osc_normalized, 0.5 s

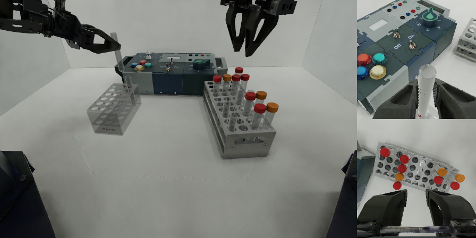R 271 -119 204, 2 1 -100, -92 -39 -2, 29. L 361 176 191, 54 -72 -43, -80 -60 0, 13. Camera -117 8 313, 80 2 -60, 1 -100 -2

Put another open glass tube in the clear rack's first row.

[-0.004, -0.027, -0.153, -0.002, 0.012, -0.078, 0.13, 0.007, 0.008, -0.093, 0.000, 0.001, 0.004, 1.00]
